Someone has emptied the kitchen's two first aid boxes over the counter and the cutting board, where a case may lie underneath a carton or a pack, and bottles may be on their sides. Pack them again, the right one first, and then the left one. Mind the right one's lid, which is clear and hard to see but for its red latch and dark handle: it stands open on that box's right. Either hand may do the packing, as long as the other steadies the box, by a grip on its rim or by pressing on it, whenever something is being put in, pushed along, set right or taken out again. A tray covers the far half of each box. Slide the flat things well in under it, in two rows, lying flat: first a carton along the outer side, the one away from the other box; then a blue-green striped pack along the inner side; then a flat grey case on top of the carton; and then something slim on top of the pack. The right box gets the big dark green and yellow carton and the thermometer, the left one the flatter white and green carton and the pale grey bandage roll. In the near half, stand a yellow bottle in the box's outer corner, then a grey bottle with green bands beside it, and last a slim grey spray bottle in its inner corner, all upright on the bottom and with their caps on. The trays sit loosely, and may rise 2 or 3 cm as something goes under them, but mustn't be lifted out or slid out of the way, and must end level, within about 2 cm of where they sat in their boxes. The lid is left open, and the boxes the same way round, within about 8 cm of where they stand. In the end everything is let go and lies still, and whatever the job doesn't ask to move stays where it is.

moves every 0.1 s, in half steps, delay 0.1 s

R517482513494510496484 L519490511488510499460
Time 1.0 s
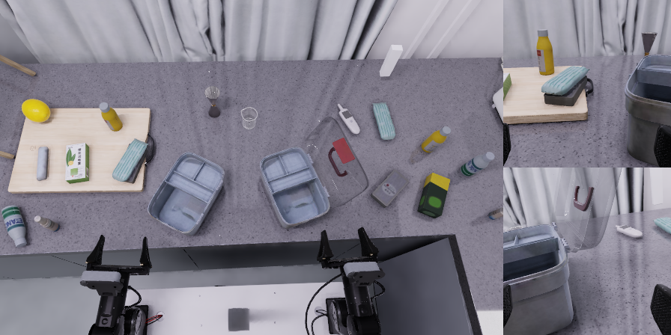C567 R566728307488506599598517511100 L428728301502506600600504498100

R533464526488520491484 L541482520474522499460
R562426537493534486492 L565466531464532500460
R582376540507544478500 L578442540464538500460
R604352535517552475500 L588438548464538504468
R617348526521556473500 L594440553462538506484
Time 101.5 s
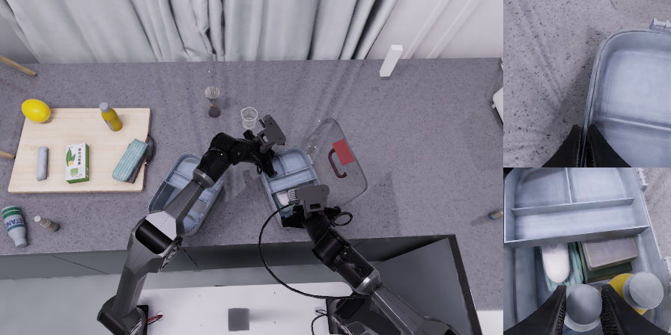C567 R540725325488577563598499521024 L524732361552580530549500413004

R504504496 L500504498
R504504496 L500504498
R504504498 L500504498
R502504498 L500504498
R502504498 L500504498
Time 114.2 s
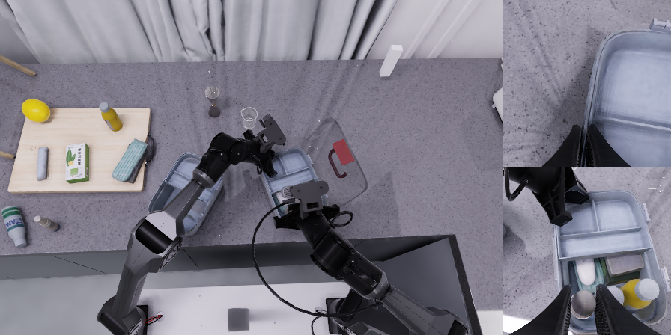C567 R532704319484575564597502523016 L524732361552580530549500413004

R504502502 L500504498
L500504498
L500504498
L500504498
L500504498
R500520500498500498490 L500504498
R500542502496498498490 L500504498
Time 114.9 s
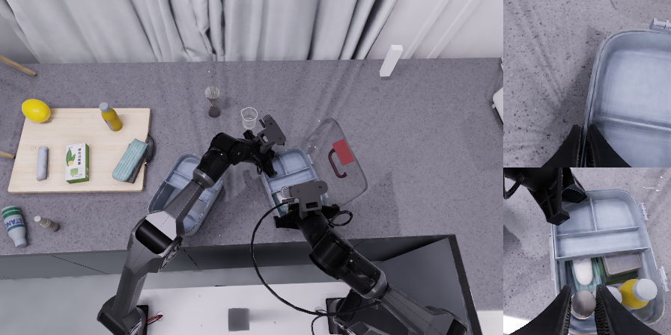C567 R533705320486576563597500522016 L524732361552580530549500413004

R498560504 L500504498
R494564506 L500504498
R492566504 L500504498
R494564504 L500504498
R492558502504500506490 L500504498
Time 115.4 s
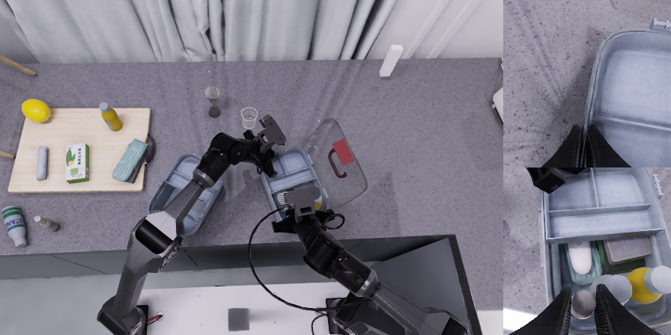C567 R533719319488578561597497523016 L524732361552580530549500413004

R490552502504498506490 L500504498
R492540502504498504490 L500504498
R492532502 L500504498
R494518502 L500504498
R494508500 L500504498
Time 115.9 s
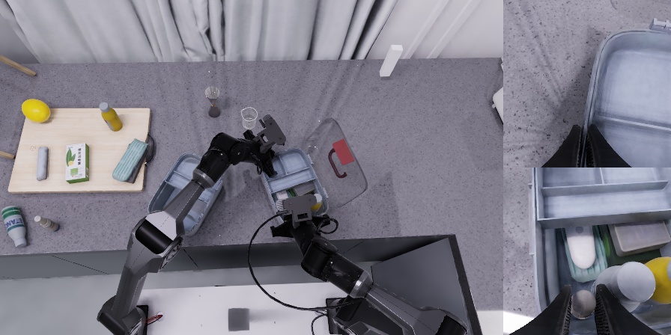C567 R533729320487577562597498523016 L524732361552580530549500413004

R496502498 L500504498
R496502498 L500504498
R496502498 L500504498
R496502498 L500504498
R496502498 L500504498
R498502498 L500504498
L500504498
L500504498
L500504498
L500504498
L500504498
L500504498
L500504498
L500504498
L500504498
L500504498
L500504498
L500504498
R500502498500500500514 L500498500
R500502498500500500509 L500490500500500500496
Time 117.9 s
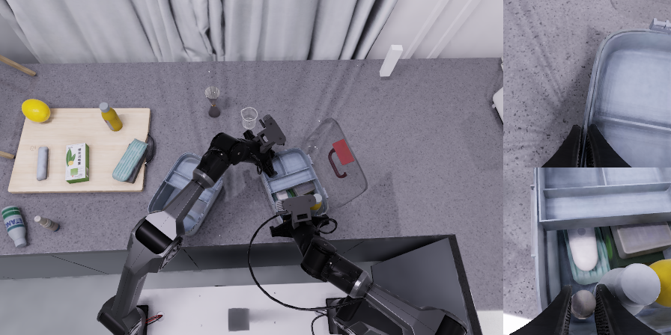C567 R533729320486576563597498524017 L525732361552580530549500413004

R502486492494494508506 L500488500500500500518
R503460486491488514500 L500486500500500500518
R501446484493476512500 L494464498500498498513
R498434490502470508500 L486436499
R496428496514456497500 L468416506504486494540
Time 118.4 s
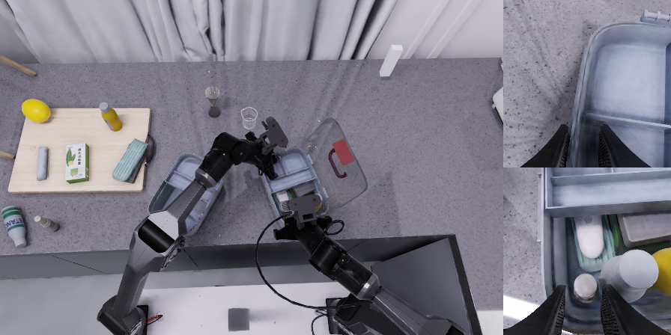C567 R533728317478580556595505530025 L525733359551582526546499411021

R494424498523444487500 L453396514508476492540
R473424513525440483500 L411390526510454491540
R455428526525440483500 L372388538514434491531
R415444552516448493500 L338404544516420491518
R386460575506454498500 L319424551521412489506
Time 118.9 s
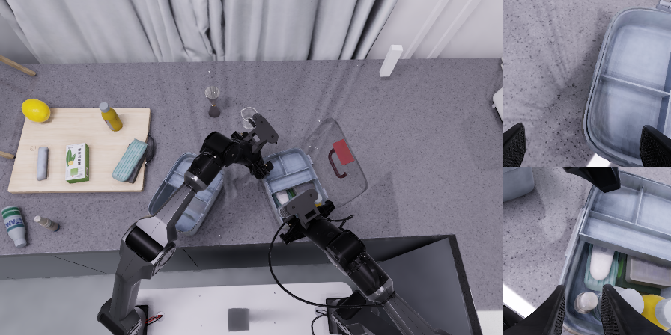C567 R530716318465576554578492562025 L513725358541585533562500422082

R363476593500464508500 L313440549527414487500
R353484603497472514500 L313450547533418486500
R351482603501478520500 L316454541539426484500
R353480601505482524500 L316458537543432484500
R363476589509484526500 L316460533547440484500
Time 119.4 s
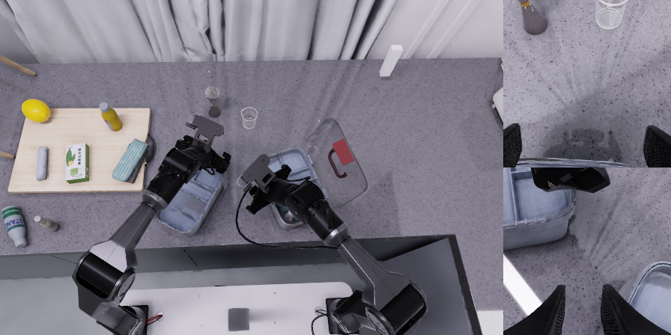C567 R505720337456580541563494578025 L477724361518581556593505463084

R372470580511486527500 L318464529549446484500
R397460561511490527500 L321468521549452486500
R420450546513492525500 L325472515549458488500
R449440526513496523500 L327476508547466490500
R469432513513498521500 L332480500544472494500
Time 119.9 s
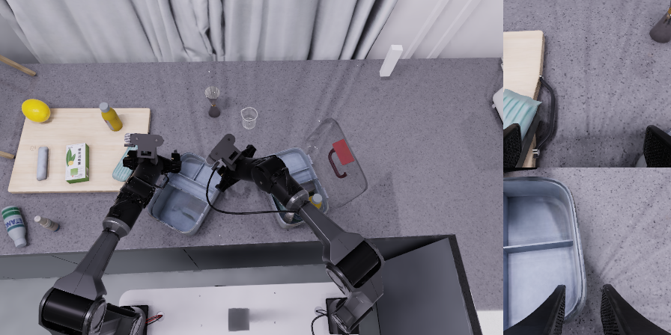C567 R485727351449578537557498582025 L441726360498566575600503500084

R480428503511500521500 L336484490540478496500
R484426501511500519500 L341490482534480496500
R486426499511500519500 L345498472526486497500
R486426499511500519500 L350506465520490499500
R488436499509500516500 L368510459512494499500
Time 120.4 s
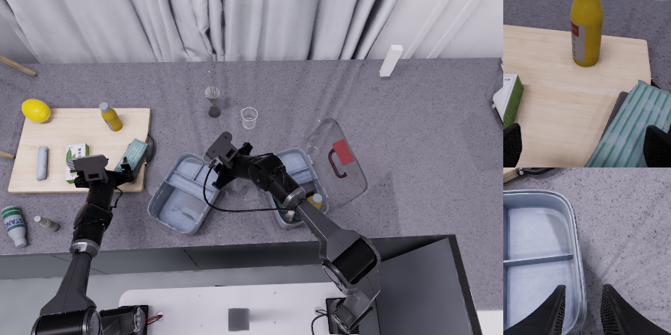C567 R483726352447576537556499583025 L407731353484553584598501519084

R494450498507498512500 L386514458506498500500
R498468498506498506500 L412510466
R500488500 L429510472502500496500
L457506488
L476502499500500494500
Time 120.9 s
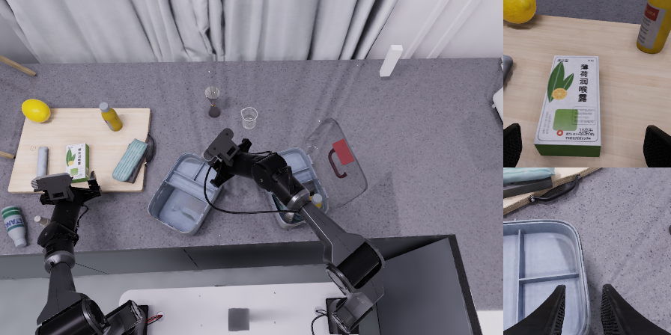C567 R481718352442571540556499583025 L387734344482550584598502520084

L486498503502498494500
L486494505502496494500
L484494505504496494500
L484494505504496494500
L486492507504496496500
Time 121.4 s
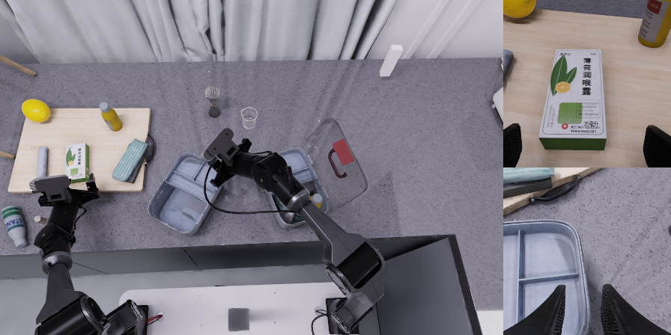C567 R481718352442571540556499583025 L387736344483552584598501519084

L490490507
L494490506
L496494502
hold
hold
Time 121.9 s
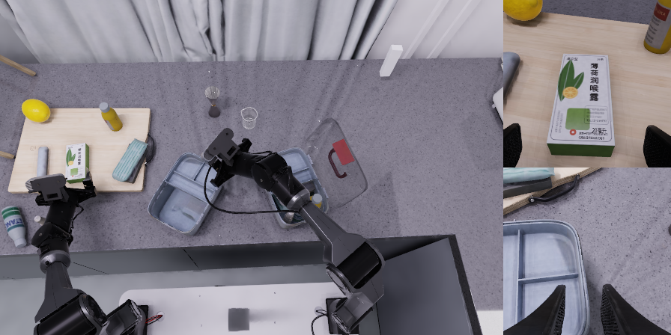C567 R482718352442571540556499583025 L385735344482550584598500521084

hold
hold
R498520504496502496500 L497522516498504498500
R494540506493502490500 L494542534498506498500
R490558509489502485500 L492554542498508500500
R488574505485500481500 L494552542500506502500
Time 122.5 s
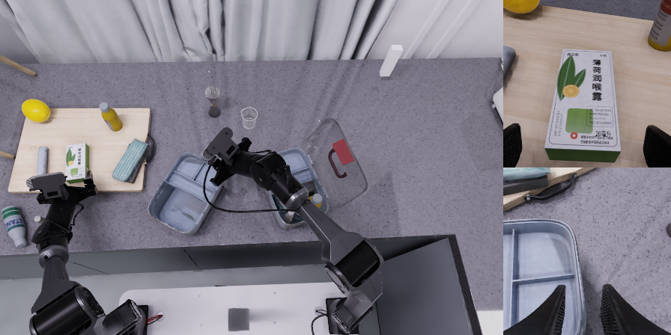C567 R481720353443572540556498583025 L384739347484552584598498520084

R488576501483500481500 L501528530502506504500
R490568498485500483500 L507506518504506504500
R494544494489500487500 L511492511504506502500
R498524490492498492500 L514488509504508502500
R500512490494498496475 L516490507504508502500
